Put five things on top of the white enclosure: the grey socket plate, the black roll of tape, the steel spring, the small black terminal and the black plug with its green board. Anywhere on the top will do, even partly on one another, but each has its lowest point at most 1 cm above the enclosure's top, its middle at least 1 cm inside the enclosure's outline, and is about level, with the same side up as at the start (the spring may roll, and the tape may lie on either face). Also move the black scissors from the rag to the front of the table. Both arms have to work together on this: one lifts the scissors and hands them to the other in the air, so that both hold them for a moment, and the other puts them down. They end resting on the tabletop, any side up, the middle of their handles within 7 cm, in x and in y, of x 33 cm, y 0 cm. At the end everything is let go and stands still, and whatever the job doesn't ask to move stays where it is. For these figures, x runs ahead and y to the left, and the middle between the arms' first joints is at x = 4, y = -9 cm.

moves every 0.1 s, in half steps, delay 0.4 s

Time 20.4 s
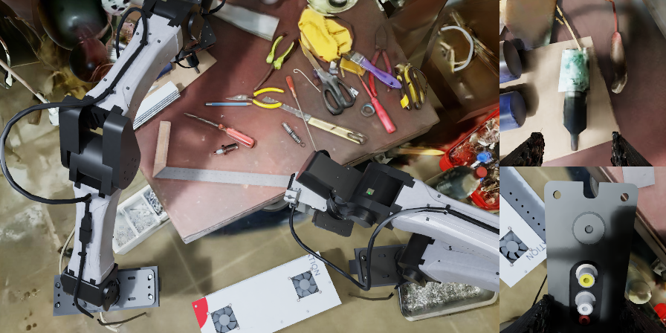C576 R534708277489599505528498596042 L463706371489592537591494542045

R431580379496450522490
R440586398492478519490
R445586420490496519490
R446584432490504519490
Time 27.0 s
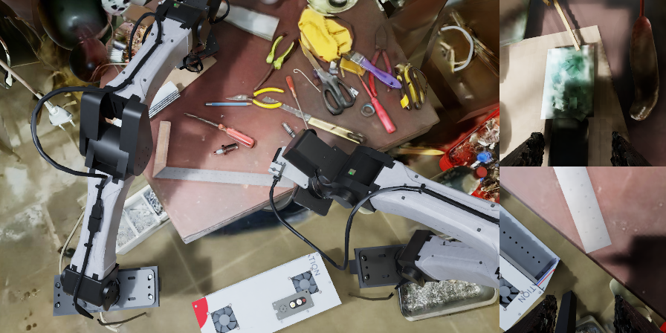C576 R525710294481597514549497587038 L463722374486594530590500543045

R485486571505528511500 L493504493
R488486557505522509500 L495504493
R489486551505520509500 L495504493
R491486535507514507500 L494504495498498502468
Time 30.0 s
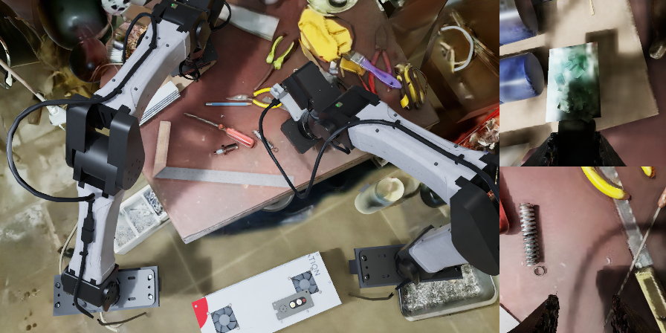C576 R522709322481595523578500563036 L463708359484595527592504539024

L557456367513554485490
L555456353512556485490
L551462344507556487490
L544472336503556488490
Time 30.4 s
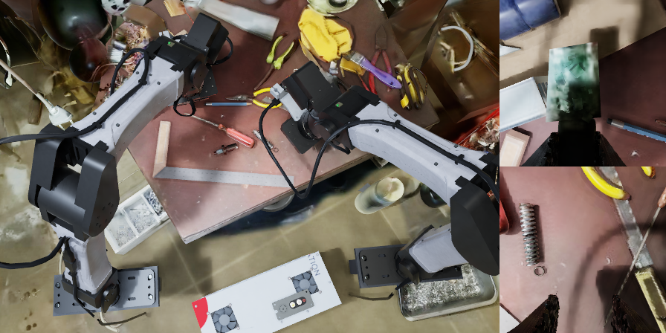C576 R522709322481595523578500563036 L464707341487595528597506524024

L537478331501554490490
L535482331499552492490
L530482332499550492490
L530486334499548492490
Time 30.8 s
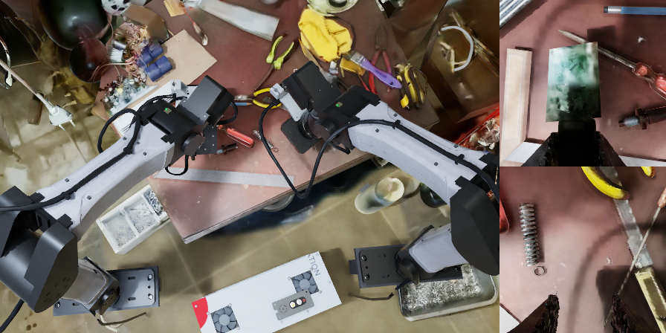C576 R522709322481595523578500563036 L467705314494595530600507498024

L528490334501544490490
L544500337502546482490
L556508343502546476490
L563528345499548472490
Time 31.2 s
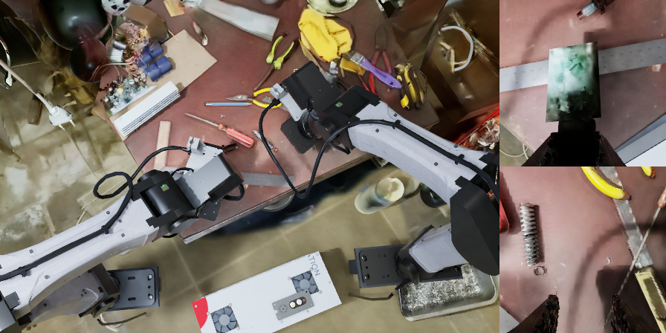C576 R522709322481595523578500563036 L472703286504595531595506468024

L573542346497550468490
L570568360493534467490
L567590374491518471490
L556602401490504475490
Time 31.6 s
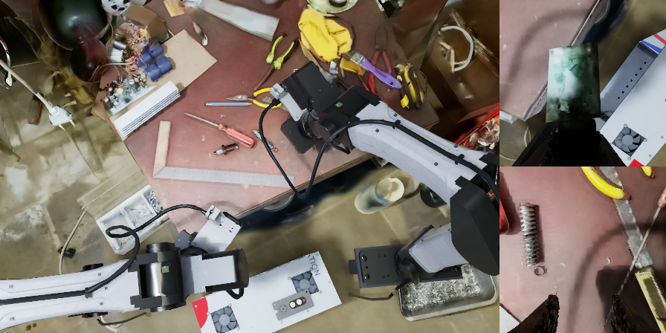C576 R522709322481595523578500563036 L478706258516595527580503440024

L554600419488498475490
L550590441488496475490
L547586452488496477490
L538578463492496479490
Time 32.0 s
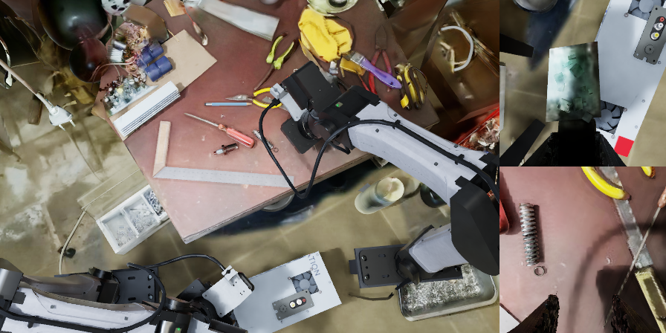C576 R522709322481595523578500563036 L482721237525594521564501423024

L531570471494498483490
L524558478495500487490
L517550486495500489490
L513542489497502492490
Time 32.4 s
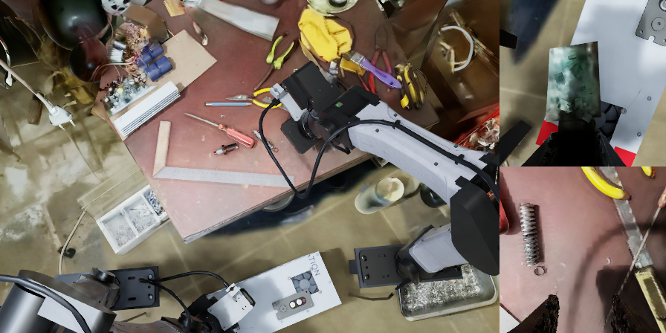C576 R522709322481595523578500563036 L482741230524595521564501423024

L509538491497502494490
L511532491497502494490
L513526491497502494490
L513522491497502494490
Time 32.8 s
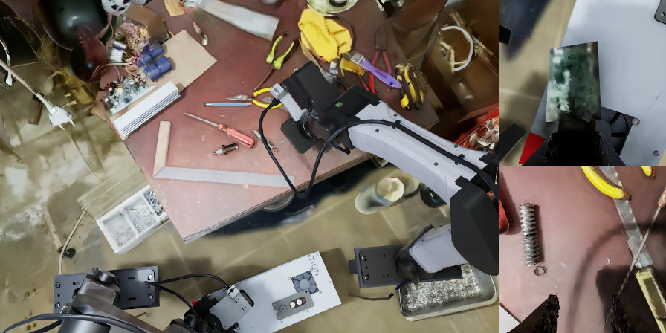C576 R522709322481595523578500563036 L481751230523595522565502424024

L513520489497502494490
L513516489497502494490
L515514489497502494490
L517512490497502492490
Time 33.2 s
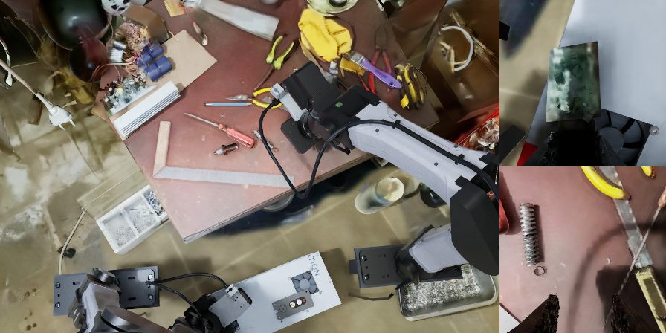C576 R522709322481595523578500563036 L480757230522595523565503424024

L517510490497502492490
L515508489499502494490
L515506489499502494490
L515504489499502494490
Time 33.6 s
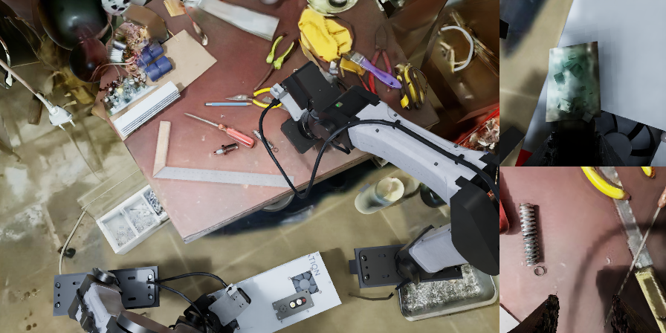C576 R522709322481595523578500563036 L479760230522595523565503424024

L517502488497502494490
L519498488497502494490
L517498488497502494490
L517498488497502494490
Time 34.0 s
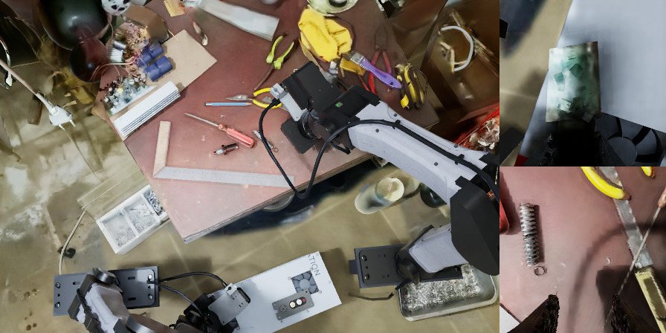C576 R522709322481595523578500563036 L479762231521595523565504424024

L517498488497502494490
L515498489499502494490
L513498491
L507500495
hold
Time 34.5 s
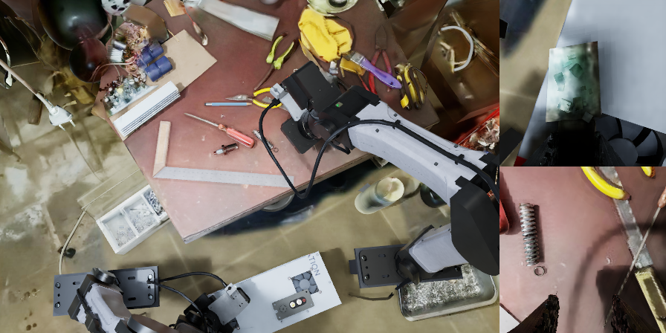C576 R522709322481595523578500563036 L480762230522595523565503424024

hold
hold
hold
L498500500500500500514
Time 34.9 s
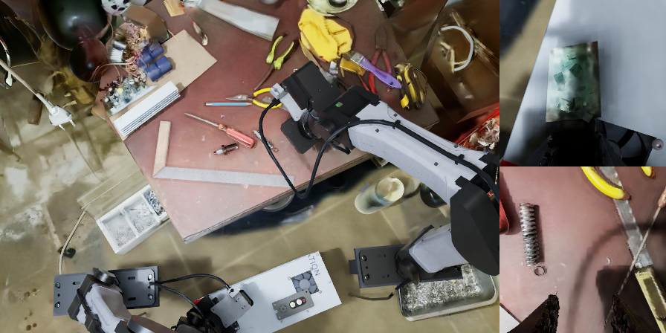C576 R522709322481595523578500563036 L481762229525594522564501423024

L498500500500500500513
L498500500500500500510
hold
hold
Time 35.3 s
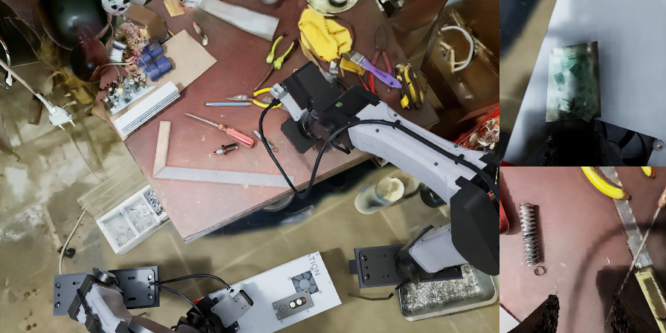C576 R522709322481595523578500563036 L481762229525594522564501423026

hold
L494486503500500504500
L487474507501500506500
L475446514505500513500
L460420520508500519500
R479504492498494500500 L449402527508500521500
R457508486498490498500 L438398534510500525500
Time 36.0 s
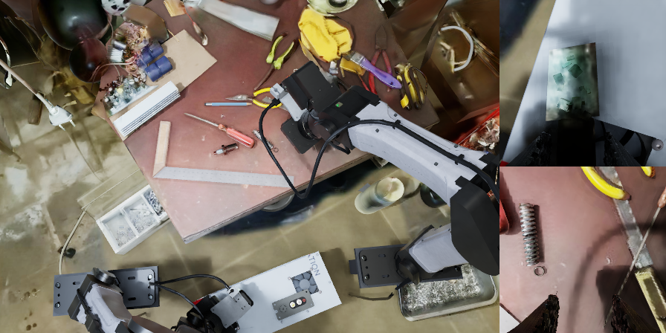C576 R522709322481595523578500563036 L481761229524594522564501423036

R437512482496486498500 L434398540510502525500
R423518482494484497500 L434400542508502525500
R439538490491490493500 L437398548506502525500
R456552494489494491500 L441394550504504522500
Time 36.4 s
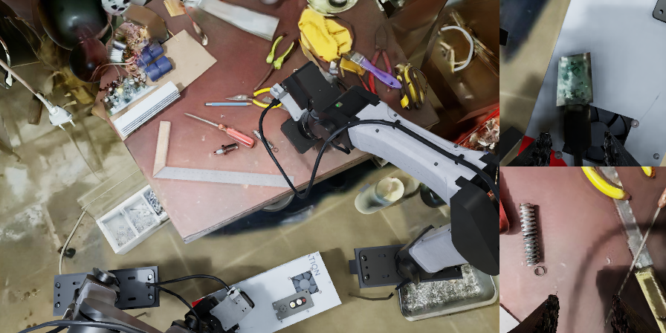C576 R521709322480595523577500563036 L482749229525594522564502423036

R476558498487498489500 L438392554498504522500
R484556502487500489500 L430392556494504523500
R485548505491502491500 L425396567488500523500
R487544505491502491500 L423400573482498524500
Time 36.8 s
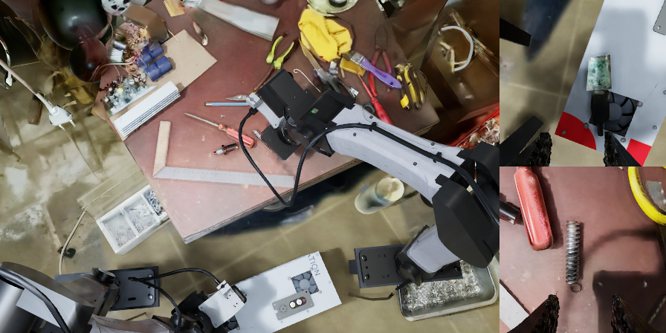C576 R511710319479596521571500571036 L477733234522594525565505424036

R490540503491502493500 L430414580480496518500
R487538505493502493500 L440426579479500512500
R490536503493502493500 L446442575481504506500
R492534501493502493500 L454448576484506502500
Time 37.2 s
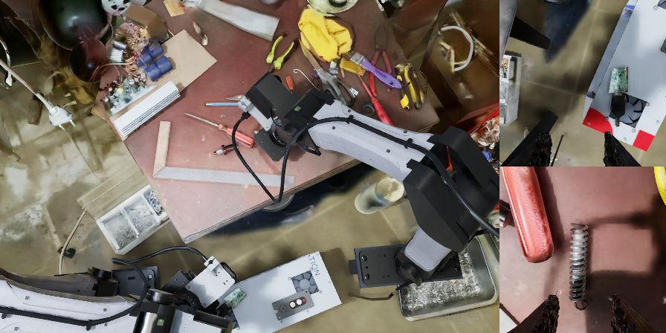C576 R509717319483597516570500571036 L472715245519595524569504428036

R492528501494502495500 L458456576488506499500
R494522499494502495500 L464460579490504497500
R494520499496502496500 L469468567492506497500
R494520499496502496500 L474474556490510497500
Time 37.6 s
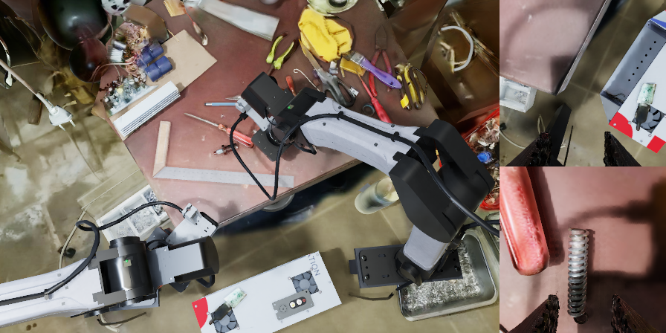C576 R509720320486598514570500571036 L464704263513597521579503438036

R494520499494502495500 L482476540490512495500
R494520499494502495500 L487476535493510493500
R496518498 L493478525493510493500
R501512494 L496480522493508493500
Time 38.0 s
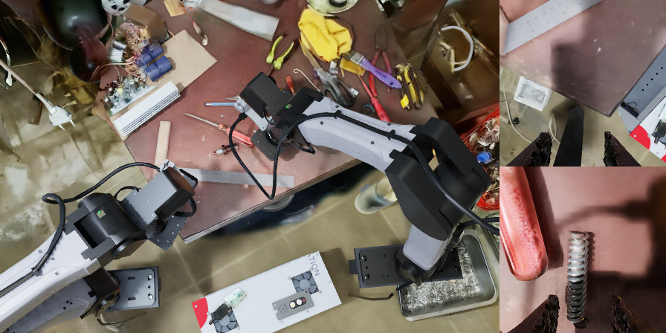C576 R508721320486598514570500571036 L456699280508597521584505446036

R503504494498500498470 L501484510493508491500
R502500496498500500470 L506486501495508491500
R502500498500500500486 L509486493495508489500
R502500498500500500495 L511486491495508489500
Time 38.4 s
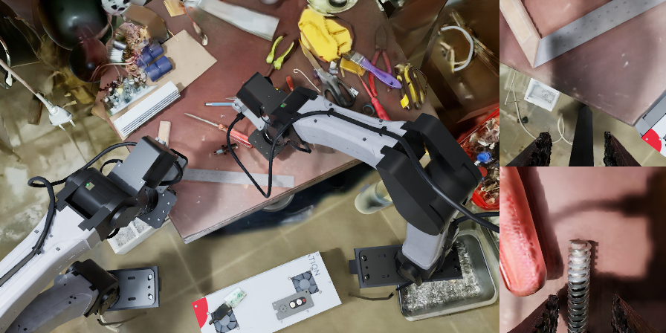C576 R507723320487598512571500571036 L452698286506598519584505446036

R502500498500500500495 L511486491495506489500
R502500498500500500495 L509486493497506490500
L509486493497504492500
L507490495499504494500
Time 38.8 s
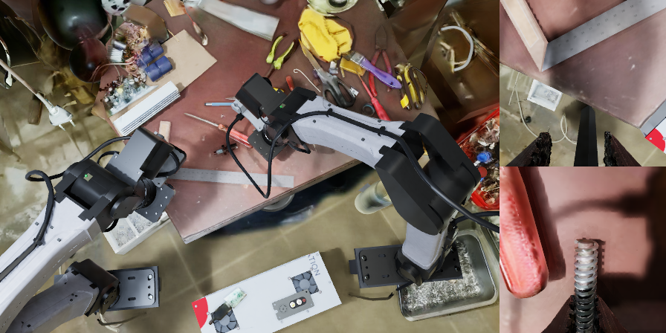C576 R507723320487598512571500571013 L451698288506598518584505445036

L504492496
L500494498
L498496500
hold
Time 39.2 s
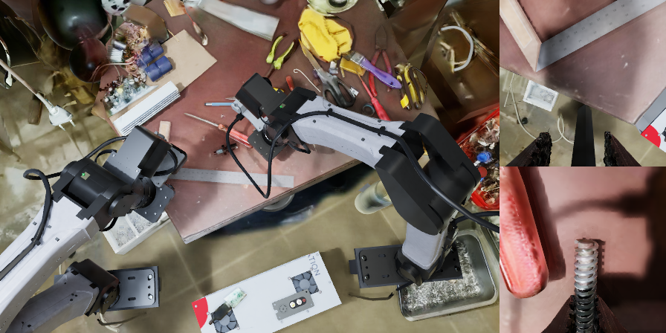C576 R507723320487598512571500571013 L452697287509598516583502444036

R504500498
R504502498
R502500498
hold
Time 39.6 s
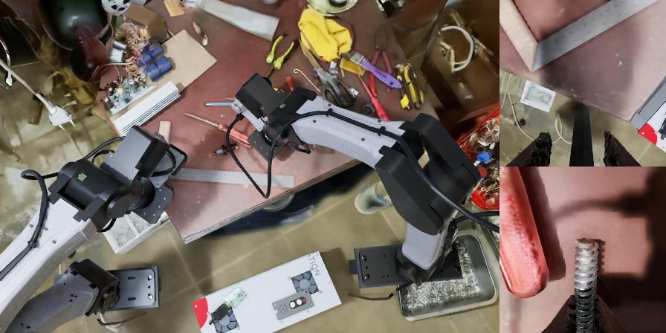C576 R507723320487598512571500571013 L453696287511598516582500443036

hold
R507480493496500498490
R511458487496500496490
R516424459
R517392433498498498490
R508396396504494504490
R509426366506492505490
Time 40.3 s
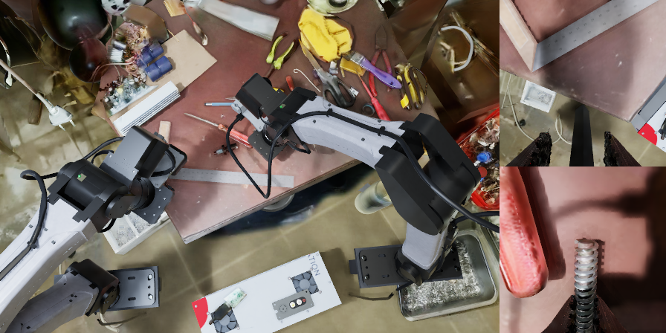C576 R508723320488599512571500571012 L453696287511598516582500443036

R516472335500474500490
R515494325496460496490
R504496332498448496490
R494492339500440498490
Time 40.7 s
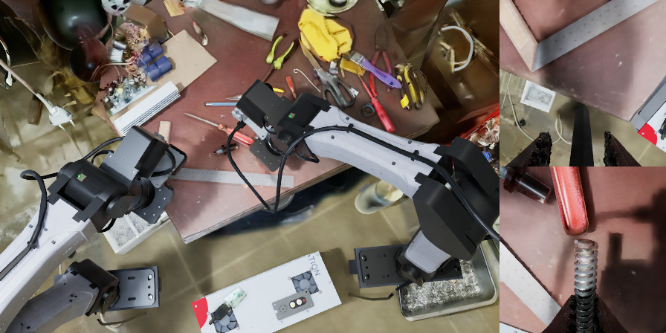C576 R508709306484598513567501574012 L453696287511598516582500443036

R479488341502436502490
R471490340502434504490
R459500339501418510490
R447508340499402514490
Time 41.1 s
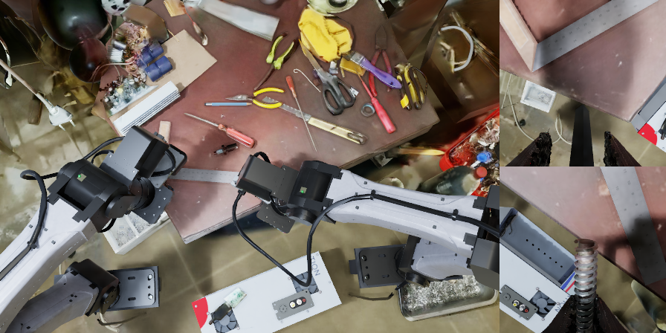C576 R509709279484598508547501588012 L453696287511598516582500443036

R436538357500408518490
R422566368500420522490
R428594389496448522490
R443616404494470518490
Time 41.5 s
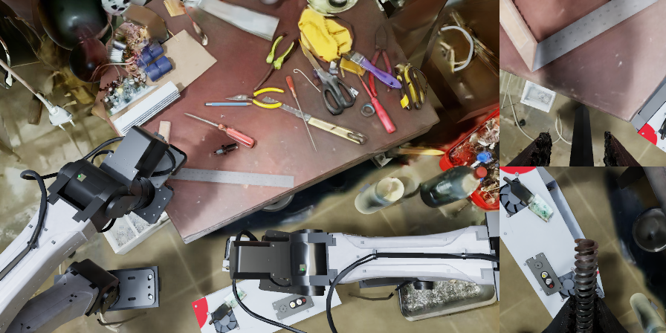C576 R505709252481598501507500600012 L453696287511598516582500443036

R463620430493486511490
R469614447493494509490
R475596465493498507490
R480586476493500505490
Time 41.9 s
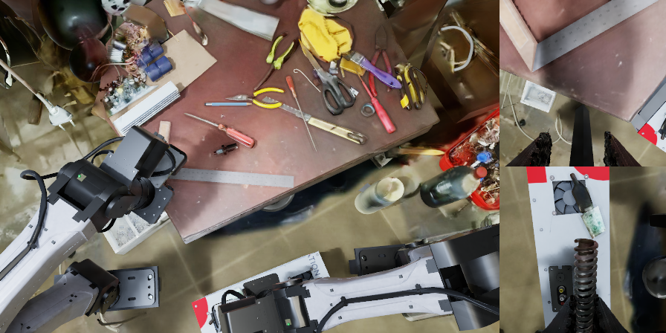C576 R499724231480598495468498595012 L453696287511598516582500443036

R488576483494502503490
R493570485496500502490
R493560485
R493552487496500502490
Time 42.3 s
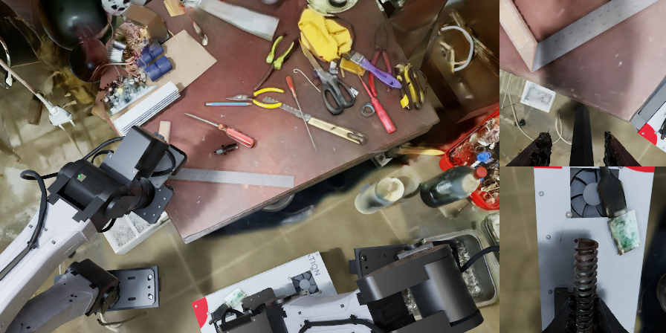C576 R500740227482598495465498594012 L453696287511598516582500443036

R491546489
R491542489
R491538489
R491534489
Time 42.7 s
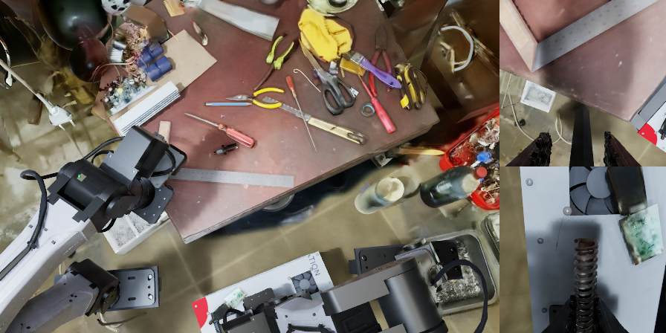C576 R501751226484599496465498594012 L453696287511598516582500443036

R493530489
R495528489
R497526490
R499524492496500500490
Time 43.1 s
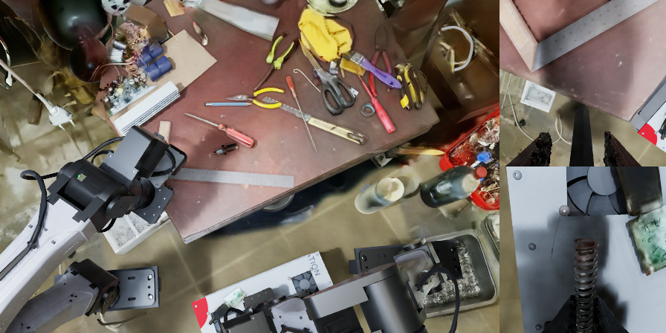C576 R501756226484599496466498594012 L453696287511598516582500443036

R499520492
R499516492
R497512492
R495510491
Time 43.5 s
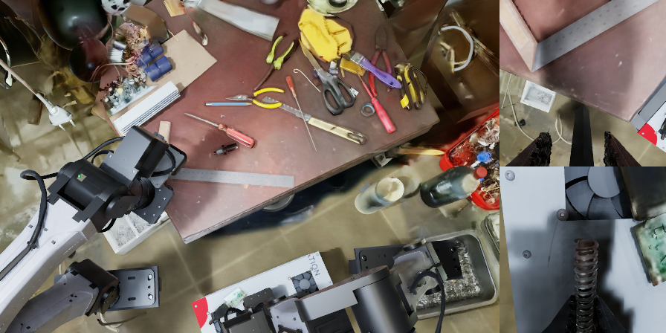C576 R501759226483599496466498594012 L453696287511598516582500443036

R497510492
R497510492
R497508492
R495504491
R493500491
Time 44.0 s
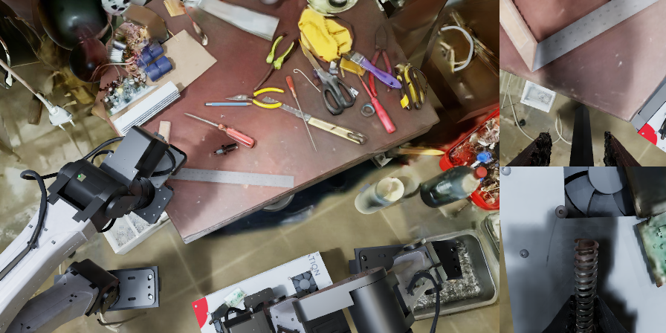C576 R501760226484599496466498594012 L453696287511598516582500443036

R493498493
R494498495
R494498497
R494498497
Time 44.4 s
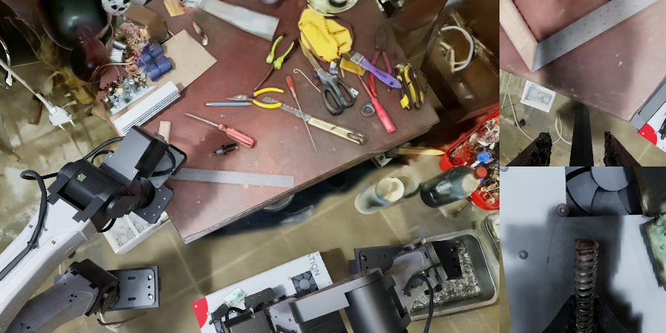C576 R501762226484599495466499594012 L453696287511598516582500443036

hold
hold
hold
hold
